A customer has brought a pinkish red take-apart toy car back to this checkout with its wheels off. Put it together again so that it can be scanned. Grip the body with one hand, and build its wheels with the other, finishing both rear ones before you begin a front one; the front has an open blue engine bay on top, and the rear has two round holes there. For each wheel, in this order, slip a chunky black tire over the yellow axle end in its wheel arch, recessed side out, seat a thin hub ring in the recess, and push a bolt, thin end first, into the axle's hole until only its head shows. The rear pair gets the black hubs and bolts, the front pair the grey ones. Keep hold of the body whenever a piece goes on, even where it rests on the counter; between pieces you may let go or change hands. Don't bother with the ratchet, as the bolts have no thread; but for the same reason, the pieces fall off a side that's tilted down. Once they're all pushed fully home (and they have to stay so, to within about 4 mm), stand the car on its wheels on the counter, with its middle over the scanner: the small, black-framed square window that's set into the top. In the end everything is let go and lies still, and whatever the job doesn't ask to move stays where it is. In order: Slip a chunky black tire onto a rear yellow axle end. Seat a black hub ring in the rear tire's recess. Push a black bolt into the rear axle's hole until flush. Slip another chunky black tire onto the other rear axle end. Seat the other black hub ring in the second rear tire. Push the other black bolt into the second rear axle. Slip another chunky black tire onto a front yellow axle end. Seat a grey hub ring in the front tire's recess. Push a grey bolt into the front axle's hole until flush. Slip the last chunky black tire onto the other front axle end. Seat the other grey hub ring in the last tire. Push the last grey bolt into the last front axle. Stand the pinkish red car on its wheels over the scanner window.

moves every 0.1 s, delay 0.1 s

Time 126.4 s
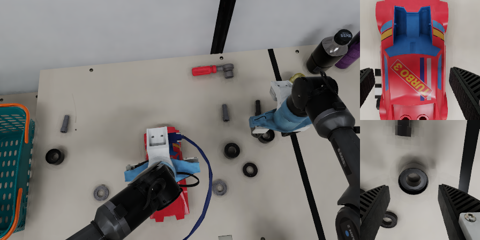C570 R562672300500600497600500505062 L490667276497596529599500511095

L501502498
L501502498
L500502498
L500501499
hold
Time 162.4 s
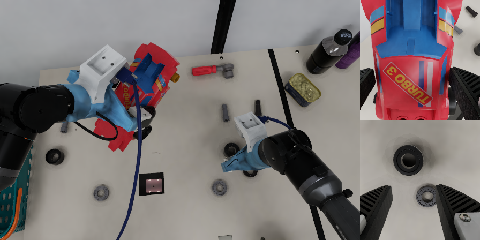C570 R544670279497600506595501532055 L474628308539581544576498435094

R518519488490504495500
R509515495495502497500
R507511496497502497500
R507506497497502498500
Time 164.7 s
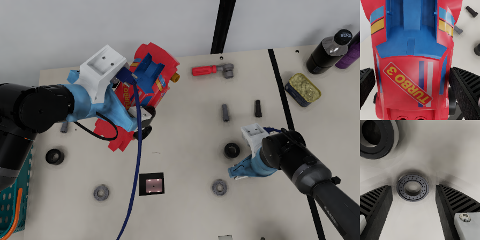C570 R549681275502600496596499527055 L474628308539581544576498435094

R498501502
R498500502
R498500502
R498500502
hold
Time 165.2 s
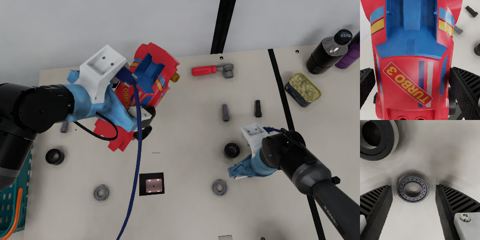C570 R549681275502600497596499527055 L474628308539581544576498435094

hold
hold
hold
R500500500500499501471
R500500500500500501471
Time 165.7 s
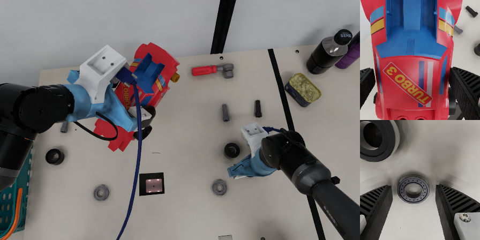C570 R549681275501600497596499527044 L474628308539581544576498435094

R500500500500500500482
R499500499499500500488
R500500499499500500488
R500500500500500500488
R500490499
R500480499
R487472509507496503490
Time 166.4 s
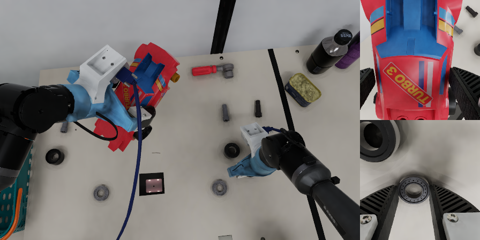C570 R549680275502600497596499528039 L474628308539581544576498435094

R475467518515493506490
R461467525523489509490
R453467528527487511490
R442469530532485515490
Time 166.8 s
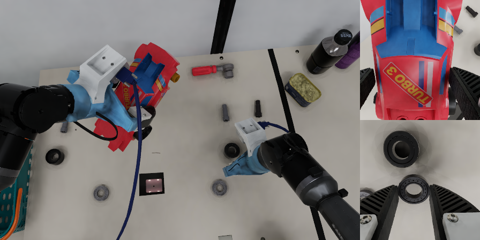C570 R540671281494599516593500538039 L474628308539581544576498435094

R436471527534484517490
R432468519535483520490
R430462514535483522490
R433455506533483523490
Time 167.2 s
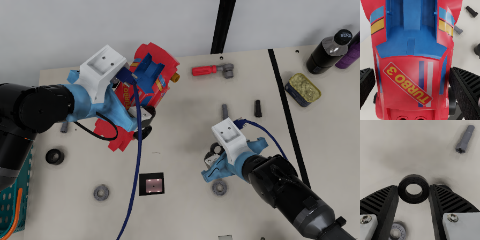C570 R519664287470584545583500555039 L474628308539581544576498435094

R434450500532484524490
R440450496528485522490
R445451495524487521490
R451455496519489518490
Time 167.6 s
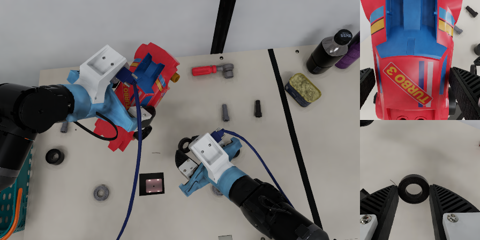C570 R499652286444558559572500569039 L474628308539581544576498435094

R454459497515491516490
R464472501510494510490
R472480506506496506490
R483484508504499504490
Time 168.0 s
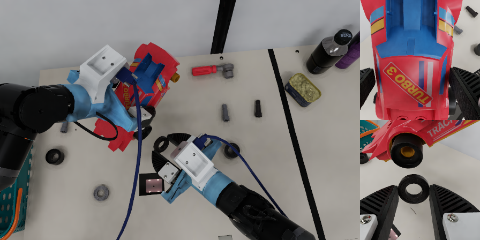C570 R487645285433545559566500575039 L474628308539581544576498435094

R490487506502500503490
R494488503502500503490
R495489503502500503490
R496490502502500502490
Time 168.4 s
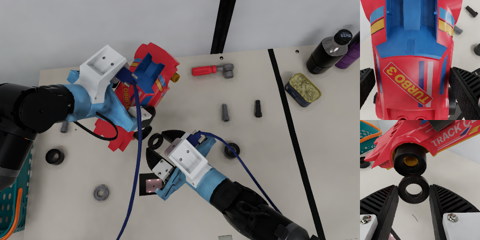C570 R485644286433544559566500575039 L474628308539581544576498435094

R496490502502500502490
R497491502
R498494502
R499496501
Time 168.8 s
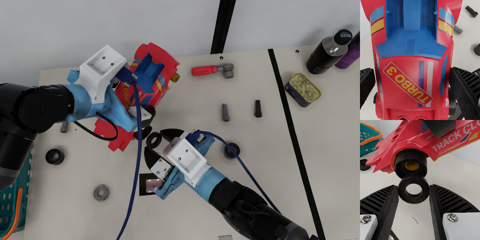C570 R484642286432543559566500575039 L474628308539581544576498435094

R500497500
R500498500
hold
R498497500500499500490
R497495500499499499490
